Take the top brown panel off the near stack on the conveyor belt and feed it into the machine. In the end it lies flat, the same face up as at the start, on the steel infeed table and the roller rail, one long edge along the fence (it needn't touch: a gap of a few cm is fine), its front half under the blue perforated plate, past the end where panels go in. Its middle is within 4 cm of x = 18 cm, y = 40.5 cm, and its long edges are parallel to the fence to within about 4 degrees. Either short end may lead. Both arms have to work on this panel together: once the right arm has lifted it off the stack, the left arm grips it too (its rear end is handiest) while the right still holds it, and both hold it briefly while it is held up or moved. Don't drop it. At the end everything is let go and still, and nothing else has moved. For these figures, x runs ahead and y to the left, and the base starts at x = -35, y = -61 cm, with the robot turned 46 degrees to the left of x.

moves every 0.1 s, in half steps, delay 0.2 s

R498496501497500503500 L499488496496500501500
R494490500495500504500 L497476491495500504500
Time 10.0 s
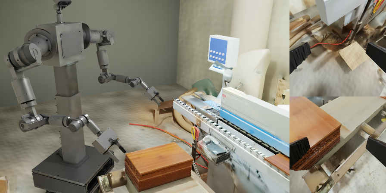C520 R470710573569568477469500405096e341671613 L539723819570566473465498406096e410674870 E500545

R490478501491500505500 L491454482490500508500
R486472503487500511500 L488434472482500510500
R484464503480502516492 L485412463475502513491
R480454503476502517492 L482392455470502517491
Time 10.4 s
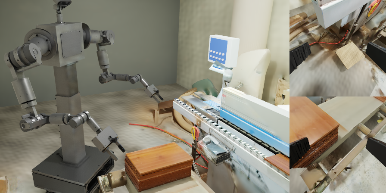C520 R468706573565571472469491405096e342671614 L536714815566568467466488407096e413674870 E500545

R473446507472500523491 L480384450467500520492
R468442507467500526492 L478382444463500521494
R468440507462502526486 L478384442461502522491
R467440508461502528488 L477386440460502525492
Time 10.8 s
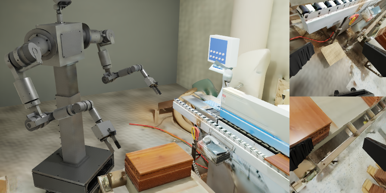C520 R461695574551573455472464411083e348670617 L531689803554567449469459414083e422673868 E500545

R465444510462500530485 L476388438460500525491
R465448508460500531487 L476392437458500525492
R465452508460500531486 L473396435456500526491
R465454508462500530488 L472398433456500526492
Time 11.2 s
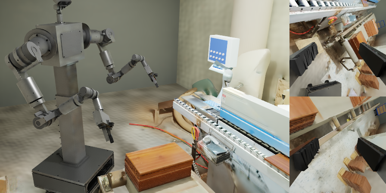C520 R452683575533565432484433428062e355669621 L524665789540557428481428433069e431671858 E500545

R471460508467500526489 L473404435458502525491
R475466507469502521491 L474408437458502525493
R479474505476502517492 L478426449466500523494
R485480505482500515494 L482442460474500518495
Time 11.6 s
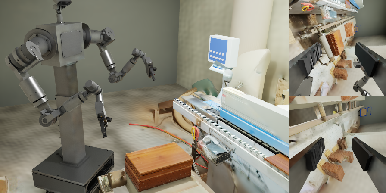C520 R445674576519550415499414449044e358668622 L518644775529537412498408461056e435669846 E500545

R488486502489500510500 L488460472482500510500
R492490503494500506500 L492476484489500506500
R496496501 L495488493495500504500
hold
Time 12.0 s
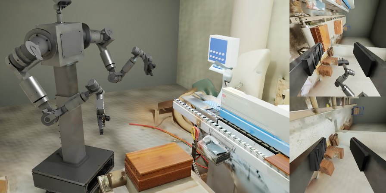C520 R442670576515543411507409458040e359668623 L515634768526526407507404474052e435668838 E500545

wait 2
B503504502
B506508505
B509512507
B511515509
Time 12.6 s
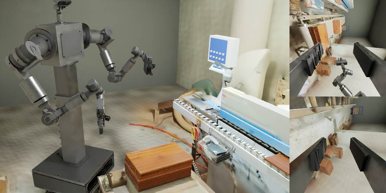C520 R442670577515542411507409458039e360668624 L515634769527526407507403475052e435667838 E500545

B513517510
B513517511
B514518511
B514518511
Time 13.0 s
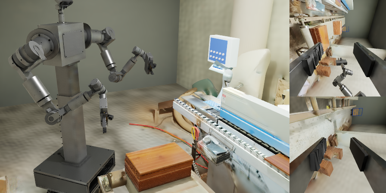C520 R448670581516542411508409458039e365668626 L518634774528526408508403475052e437667842 E500545

B514518511
B514518511
B514518511
B514517511
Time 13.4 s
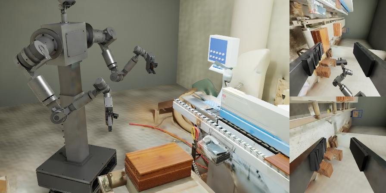C520 R455670586518542411509409459039e371668629 L522634780530526408508403475052e439667846 E500545

B514517511
B514517511
B513518511
B513518511
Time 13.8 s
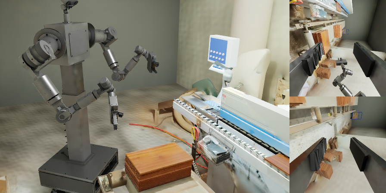C520 R463670590520542412509409459039e378668633 L525634786531526409509403475052e442667851 E500545

B513518511
B514518511
B514517511
B514517511
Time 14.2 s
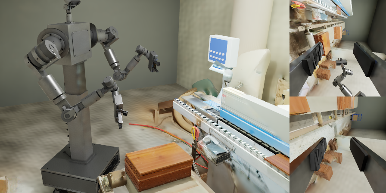C520 R470670596521542412510409459039e384668636 L529634792533526409509403476052e444667856 E500545

B514517511
B514518511
B514518511
B514518511
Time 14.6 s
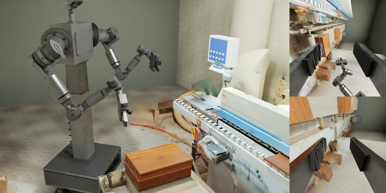C520 R478670602523542412511409459039e391668640 L533634799535526410510403476052e446667861 E500545

B514518511
B514517511
B514517511
B514517511
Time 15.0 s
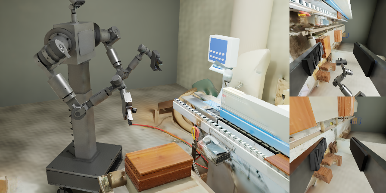C520 R484670607525542413512409459039e397668644 L536634806537526411510403476052e448667866 E500545

B514517511
B514518511
B514518511
B514518511
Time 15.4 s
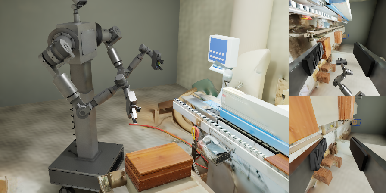C520 R490670612526542413512409460039e403668647 L538634811538526411511403476052e450667870 E500545

B514518511
B514517511
B514517511
B514517511
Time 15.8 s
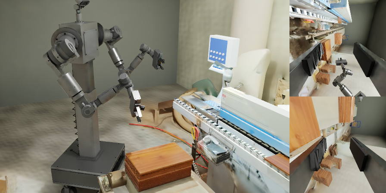C520 R497670617528542414513409460039e409668651 L541634818540526412511403476052e452667875 E500545

B514517511
B514518511
B514518511
B514518511
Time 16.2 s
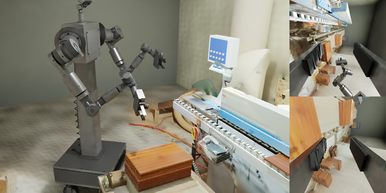C520 R504670623530542414514409460039e415668655 L544634824541526413511403477052e454667880 E500545

B514517511
B514517511
B514517511
B514517511
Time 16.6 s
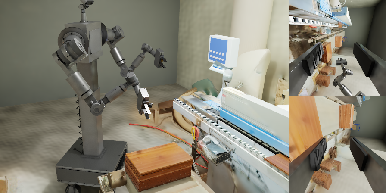C520 R510670629531542415515409460039e421668660 L547634831543526414512403477052e456667884 E500545

B514517511
B514517511
B514518511
B514518511
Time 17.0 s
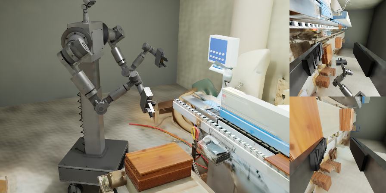C520 R517670635533542416515409461039e426668664 L550634838545526414512403477052e457667889 E500545

B514518511
B514517511
B514517511
B514517511
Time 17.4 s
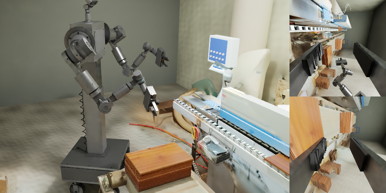C520 R523670641534542416516409461039e432668668 L552634844546526415513403477052e459667894 E500545

B514517511
B514517511
B514517511
B514517511
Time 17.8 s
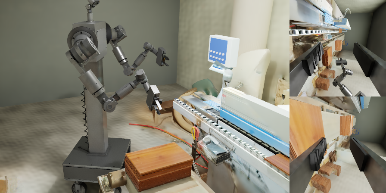C520 R529670647536542417517409461039e438668673 L554634851548526416513403477052e460667899 E500545

B514517511
B514517511
B514517511
B514518511
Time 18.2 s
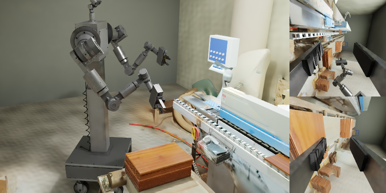C520 R535670654537542417518409461039e443668678 L557634858549526417514403478052e462667904 E500545

B514518511
B511514508
B508509505
B505505503
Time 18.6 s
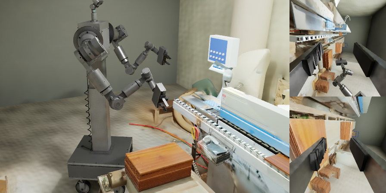C520 R541670660539542418518409462039e448668682 L559634865551526418514403478052e463667909 E500545

hold
hold
hold
hold
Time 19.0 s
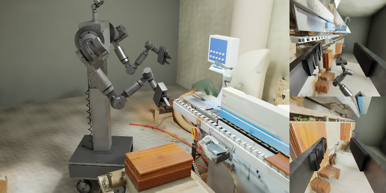C520 R542670661539542418518409462039e450669683 L559634866551526418514403478052e463669911 E500545

R500514500e500514498 L500516500e500514500
R500528500e500528498 L500530500e500528500
R500534500e498536500 L500534500e500534502
R500534500e498536500 L500534500e500534502
R500534500e500536498 L500536500e500534500
R500534500e500536498 L500536500e500534500
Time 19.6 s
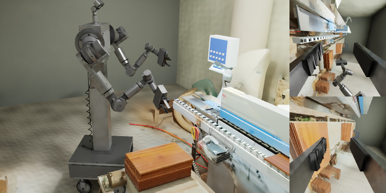C520 R542677662539542418518409462039e450674683 L559640866551526418514403478052e463674911 E500545

R502534500e498534500 L500534500e500534500
R500534500e498534500 L500534500e500534500
R500534500e498536498 L500534500e500534500
R500534500e498536498 L500536500e500536500
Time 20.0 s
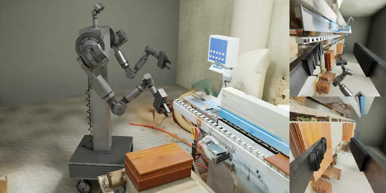C520 R542683662539542418518409462039e450681683 L559647866551526418514403478052e463681911 E500545

R500534500e498536498 L500536500e500536500
R500536500e498536498 L500534500e500534500
R500534500e498536498 L500534500e500534500
R500534500e498536498 L500534500e500534500
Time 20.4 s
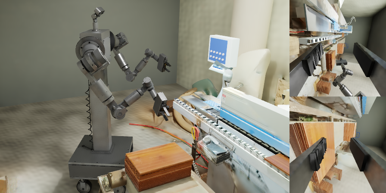C520 R542691662539542418518409462039e450688683 L559654866551526418514403478052e463688911 E500545

R500534500e498536498 L500534500e500534500
R500534500e498536498 L500534500e500534500
R500536500e498536498 L500536500e500534500
R500534500e498536498 L500536500e500534500
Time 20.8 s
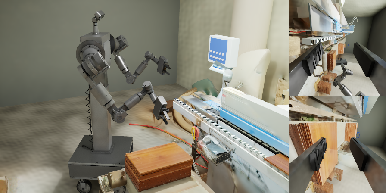C520 R542697662539542418518409462039e450695683 L559661866551526418514403478052e463695911 E500545

R500534500e498536500 L500534500e500534500
R500534498e498536498 L500534500e500534500
R500534498e498536498 L500534500e500534500
R500536500e498536500 L500534500e500534500
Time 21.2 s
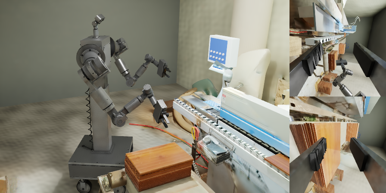C520 R542704662539542418518409462039e450702683 L559668866551526418514403478052e463702911 E500545

R500536500e498536498 L500536500e500534500
R500534500e500534498 L500536500e500534500
R500522500e500522498 L500522500e500522500
R500510500e498512500 L500510500e500510500
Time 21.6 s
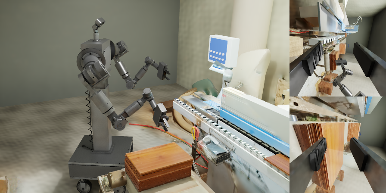C520 R542712662539542418519409462039e450708683 L559675866551526418514403478052e463708911 E500545

R500506500e498508500 L500506500e500508500
R500506500e500510500 L500506500e502508500
R500504500e502510500 L500506500e504510500
R500506500e500508498 L500506500e500508500
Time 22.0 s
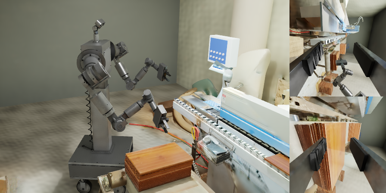C520 R542713662539542418518409462039e450710683 L559677866551526418514403478052e463710911 E500545

R500506500e500508498 L500506500e500506500
R500506500e500508500 L500506500e502508500
R500504500e500510500 L500506500e504510500
R500504500e502512500 L500506500e504510500
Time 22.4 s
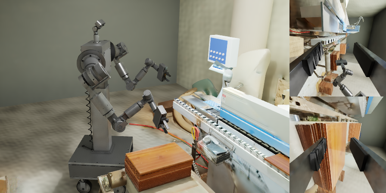C520 R542714662539542418518409462039e450711683 L559678866551526418514403478052e463711911 E500545

R502508500e500510500 L500506500e502508500
R500506500e498508500 L500506500e502506500
R500506500e500510498 L500506500e502508500
R500506500e500510498 L500506500e504510502
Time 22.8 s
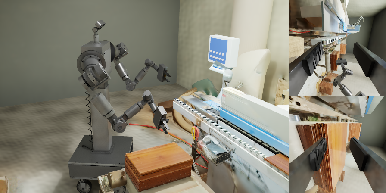C520 R542715662539542418519409462039e450712683 L559679866551526418514403478052e463712911 E500545

R500506500e498508498 L500506500e502508500
R500504500e498506498 L500506500e502506500
Re500506500 Le502506500
Re500506500 Le504504500
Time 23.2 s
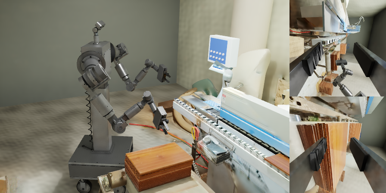C520 R542716662539542418518409462039e450713683 L559680866551526418514403478052e463713911 E500545

Re500506498 Le504504500
Re500506498 Le504504500
Re500506500 Le504504500
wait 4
R499500490502500500495
R501500480504500502495
R502500458510500505492
R501498442516500507493
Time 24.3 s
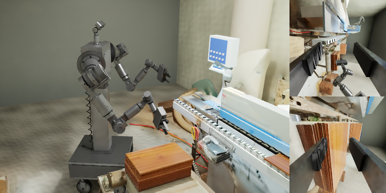C520 R542716658539546420520411459034e450713680 L559680866551526418514403478052e463713911 E500545

R499496418521500509488
R500496400525500513489
R500500386525502513486
R501502378527502511488
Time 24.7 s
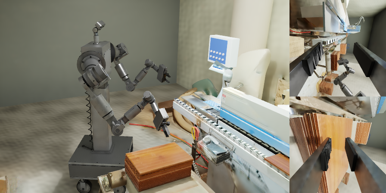C520 R542716643535560428527420446021e452711671 L559680866551526418514403478052e462713911 E500545

R499506376527500513500
R499508374525502513500
R501514374523502511500
R501518374523500511500
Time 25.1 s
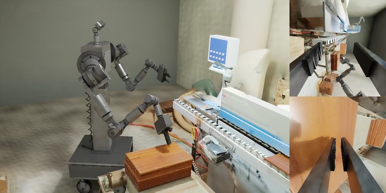C520 R543718616528577443534436431009e456706655 L559680866551526418514403478052e462713911 E500545

R497518382521502509500
R500518390518502507500
R501516410514500507492
R500510430512502505492
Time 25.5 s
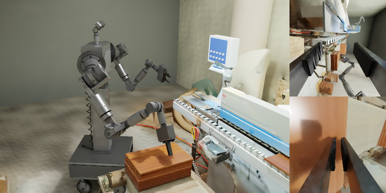C520 R543723590522587456538451422009e460699641 L559680866551526418514403478052e463713911 E500545

R499506454508502504500
R498504470504500502500
R499502486
hold
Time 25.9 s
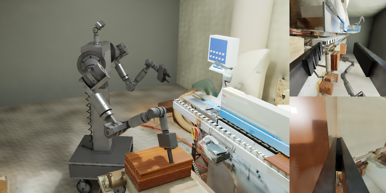C520 R543724579519590462539457418000e462694635 L559680866551526418514403478052e463713911 E500545

hold
hold
R502510498
R502520498
R500526498
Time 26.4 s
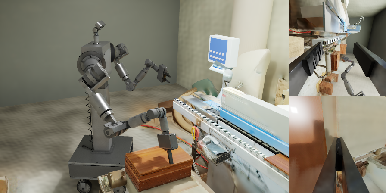C520 R543725578519590462539457418000e462694634 L559680866551526418514403478052e463713911 E500545

R502530498
R496520506
R491508517
R489504525
